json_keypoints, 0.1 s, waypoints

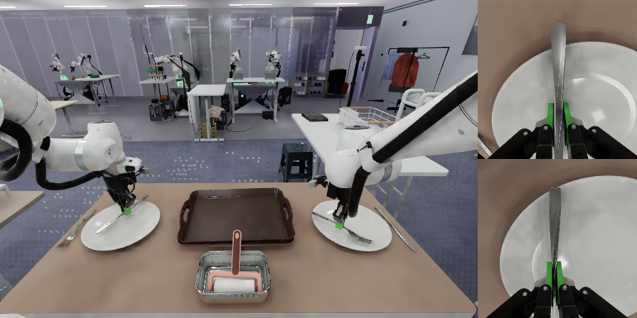R 475 -335 38, 0 0 -100, 74 -67 -1, 6. L 552 442 34, 0 0 -100, -48 -88 0, 15. Camera -113 -2 573, 90 2 -44, 2 -100 -1
{"right": {"points": [475.8, -335.8, 158.3, 465.6, -326.4, 38.4, 485.2, -344.2, 38.3]}, "left": {"points": [552.5, 442.1, 154.1, 544.1, 427.2, 34.0, 560.6, 457.6, 34.1]}}

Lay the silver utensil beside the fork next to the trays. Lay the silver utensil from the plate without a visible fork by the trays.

{"right": {"points": [474.1, -335.7, 177.6, 465.9, -328.6, 57.6, 480.9, -342.3, 57.5]}, "left": {"points": [550.3, 441.1, 172.3, 545.6, 432.6, 52.3, 555.3, 450.6, 52.4]}}
